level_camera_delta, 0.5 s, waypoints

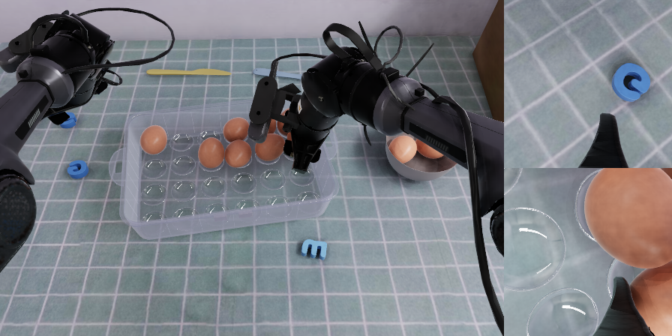R 69 505 448, -10 91 41, 26 -38 89, 48. L -316 472 504, -47 80 38, 59 -4 81, 55. Camera 543, -1 79 61, 100 2 0

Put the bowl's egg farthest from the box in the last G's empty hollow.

R500500500500500500515 L500500500500500500499
